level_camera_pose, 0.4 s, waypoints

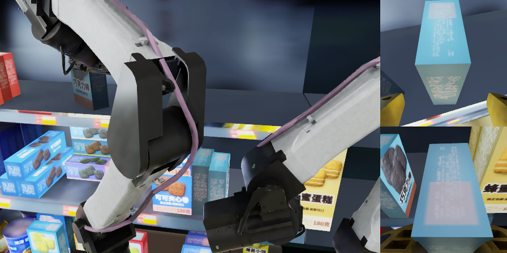R 152 366 513, 17 42 89, 98 -1 -18, 34. L -138 128 621, 36 50 79, 91 1 -42, 74. Camera 487, 0 38 93, 100 0 0
R538591378517542589598499482034 L465532405536550579591501458074

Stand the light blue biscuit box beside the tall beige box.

R537591386517543589598499482023 L465532405536550579591501458075
